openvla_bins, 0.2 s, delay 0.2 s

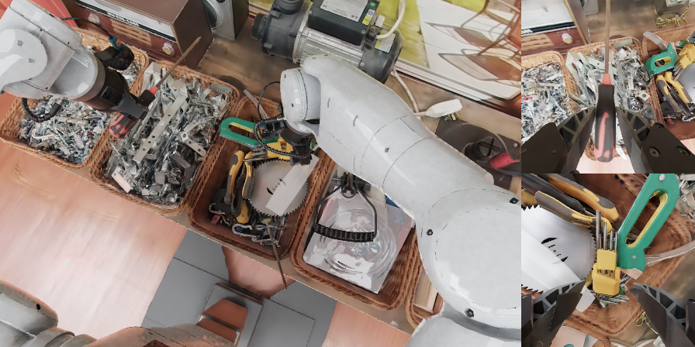R 69 -72 741, -8 20 98, -20 -96 18, 73. L -244 -130 657, 15 8 99, 82 56 -16, 29. Camera 779, 0 -29 -96

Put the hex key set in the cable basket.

129 130 136 128 128 127 232 128 128 128 128 128 128 0
